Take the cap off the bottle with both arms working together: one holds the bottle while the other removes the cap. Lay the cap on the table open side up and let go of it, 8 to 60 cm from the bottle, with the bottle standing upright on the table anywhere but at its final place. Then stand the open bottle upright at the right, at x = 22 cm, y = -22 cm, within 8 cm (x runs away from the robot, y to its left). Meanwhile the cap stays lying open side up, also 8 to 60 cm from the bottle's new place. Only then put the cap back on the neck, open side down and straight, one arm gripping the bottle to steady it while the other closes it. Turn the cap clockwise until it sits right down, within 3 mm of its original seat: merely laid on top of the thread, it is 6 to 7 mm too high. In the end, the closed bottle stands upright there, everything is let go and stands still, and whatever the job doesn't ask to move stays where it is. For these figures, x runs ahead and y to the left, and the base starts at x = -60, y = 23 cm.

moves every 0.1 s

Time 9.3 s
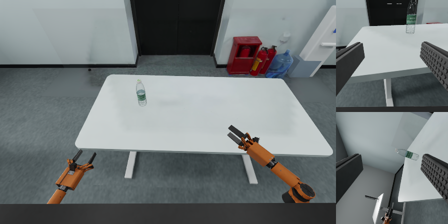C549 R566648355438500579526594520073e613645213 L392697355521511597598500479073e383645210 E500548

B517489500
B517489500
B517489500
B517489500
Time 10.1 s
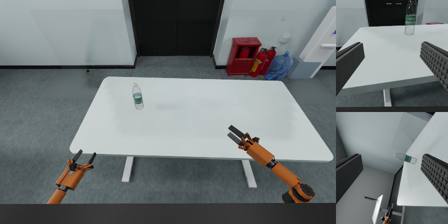C549 R569648356438500578526594521073e617645214 L395697355520511597598500480073e387644210 E500548

B517489500
B517489500
B517489500
B517489500
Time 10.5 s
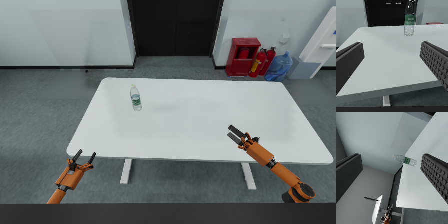C548 R570650354438500578526594521073e618648212 L396699353520511597598500480073e388647208 E500548

B517489500
B517489500
B517490500
B517490500
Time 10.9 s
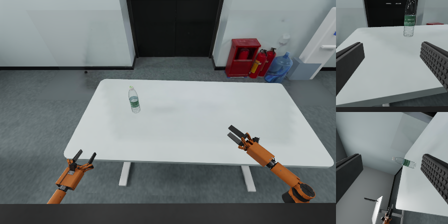C549 R568651356438500578526594521073e616648214 L394699355520511597598500480073e386647210 E500548

B517490500
B517489500
B517489500
B517489500
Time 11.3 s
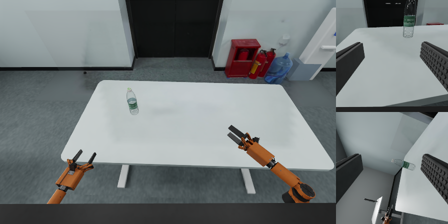C548 R569649357438500579526594520073e616646215 L395697357521511597598500479073e386645212 E500548

B517489500
B517489500
B517489500
B517489500
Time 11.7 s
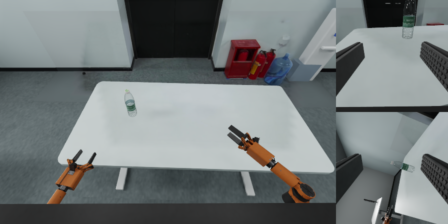C548 R566649357437500578525594521073e616646216 L393697355519511597598500480073e385645210 E500548

B517490500
B517490500
B517490500
B517489500
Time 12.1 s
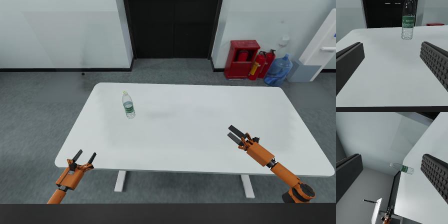C548 R566650358437500578526594521073e615647216 L392698356520511597598500480073e385646211 E500548

B517489500
B517489500
B517489500
B517489500
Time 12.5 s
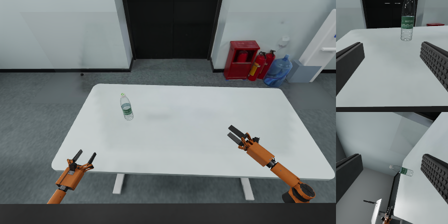C549 R566649355438500579526594521073e614647213 L393698354521511597598500479073e384646209 E500548

B517489500
B517489500
B517490500
B517490500
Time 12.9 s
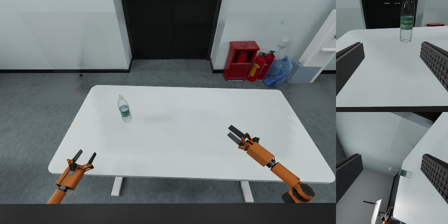C549 R563650354438500578526594521073e611647212 L389698352520511597598500480073e381646207 E500548

B517490500
B517489500
B517489500
B517489500
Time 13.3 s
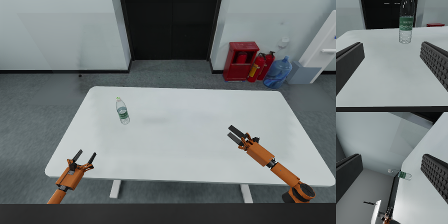C548 R567648358438500579526594521073e614645216 L393697358521511597598500479073e384644213 E500548

B517489500
B517489500
B517489500
B517489500
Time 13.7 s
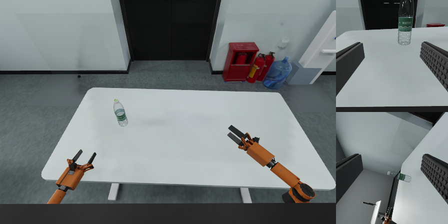C549 R571647354438500579526594520073e618644211 L398695354521511597598500479073e388643209 E500548

B517490500
B517490500
B517490500
B516489500
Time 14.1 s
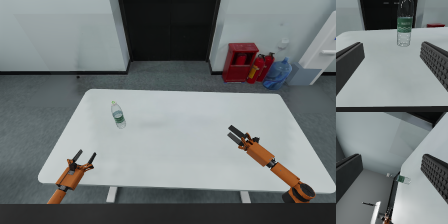C548 R570648360437500578525594521073e619645219 L396696357519511597598500481073e389644212 E500548

B516489500
B517489500
B517489500
B517489500
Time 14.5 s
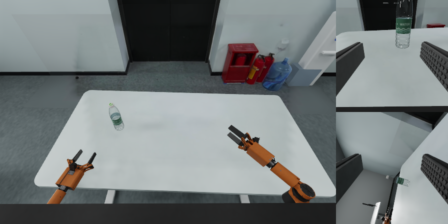C548 R567650354439500579526594520073e614647211 L394699355521511597598500479073e383647210 E500548

B517489500
B517490500
B517490500
B517490500
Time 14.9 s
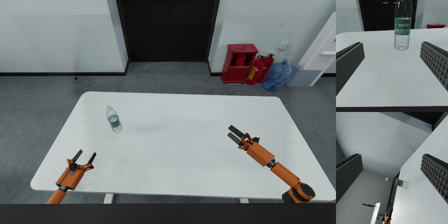C548 R566649359438500578526594521073e614646217 L392698358520511597598500480073e384646213 E500548

B517489500
B517489500
B517489500
B517489500
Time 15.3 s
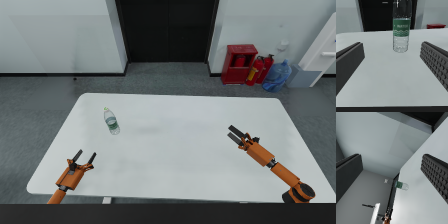C548 R569648359438500578526594521073e617645217 L395697357520511597598500480073e387645212 E500548

B517489500
B517489500
B517490500
B517490500
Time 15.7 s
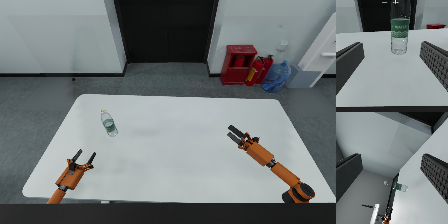C549 R566648359437500578526594521073e615645217 L393696356520511597598500480073e385644211 E500548

B517490500
B517489500
B517489500
B517489500
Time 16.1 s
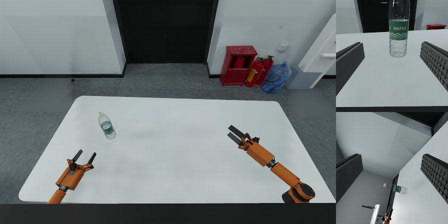C549 R567651355437500578525594521073e617648213 L394700352519511597598500480073e387648207 E500548

B517489500
B517489500
B517489500
B517489500
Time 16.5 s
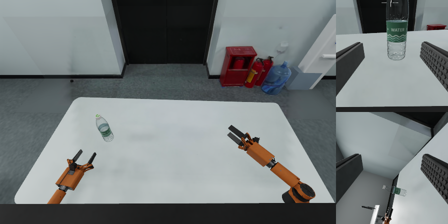C548 R567649355438500578526594521073e615646213 L394698355520511597598500479073e385646210 E500548

B517490500
B517490500
B517490500
B517489500
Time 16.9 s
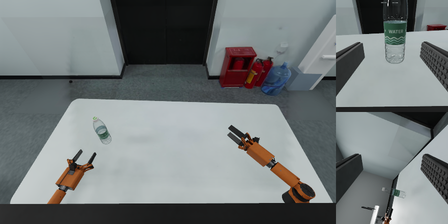C548 R569646358437500578525594521073e619643216 L396695355519511597598500480073e388643210 E500548

B517489500
B517489500
B517489500
B512492500
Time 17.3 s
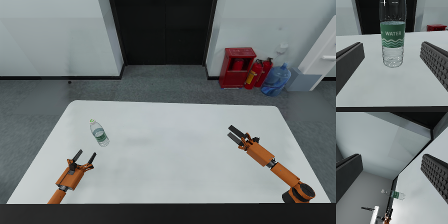C548 R567649358437500578526594521073e615646216 L393698356520511597598500480073e385645211 E500548

B508495500
B504497500
hold
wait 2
L502502510496500500500
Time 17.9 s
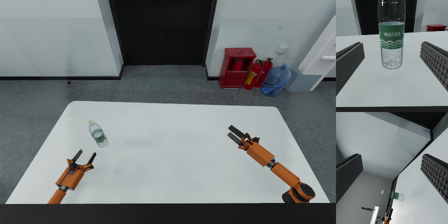C548 R566649358437500578526594521073e615646216 L392698356519513597598500481073e385645211 E500548

L504504518493500501500
L504503518493500502500
L502501510496500501500
L502501508497500500500
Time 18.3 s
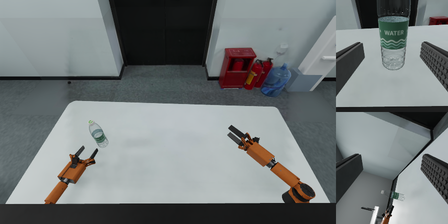C548 R566649358437500578526594521073e615646216 L393700362519521596598500481073e383646214 E500548

L502502510497500500500
L502501510497500501500
L501501508
L501501506498500501500
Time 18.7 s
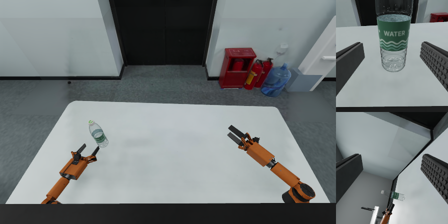C548 R566649358437500578526594521073e615646216 L394700365518525595598500481073e382646216 E500548

L501501505
L501501505498500500500
L501501505
L501500505498500500500
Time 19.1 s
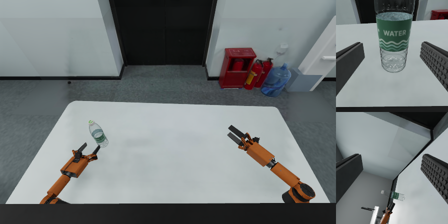C548 R566649358437500578526594521073e615646216 L394701367518528594598500481073e382646218 E500548

L501501503
hold
hold
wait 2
L503500508
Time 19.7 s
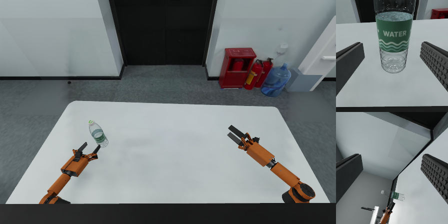C548 R566649358437500578526594521073e615646216 L394701369518529594598499481073e382647219 E500548

L507500515
L507499522
L506500524
L504499516
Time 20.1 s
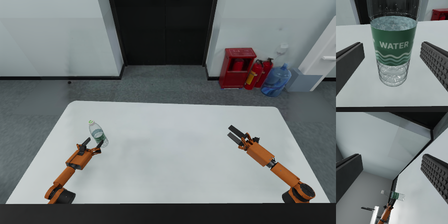C548 R566649358437500578526594521073e615646216 L397700377518528594598500481073e383648226 E500548

L503499513
L503500514
L503500514
L503499511
